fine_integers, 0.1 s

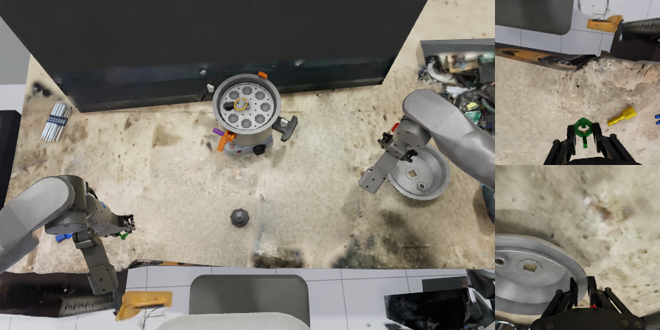R 473 -357 36, 16 -18 -97, 62 78 -4, 13. L 278 280 63, 0 0 -100, -24 97 0, 23. Camera 146 0 849, 34 0 -94, 0 -100 0
47299,-35663,3603,9559,27696,-1739,1302,27775,28039,6293,-3778,31182,-53,2270

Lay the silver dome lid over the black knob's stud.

47323,-35699,4335,9524,27685,-1728,0,27776,28041,6294,-3755,31180,-59,0
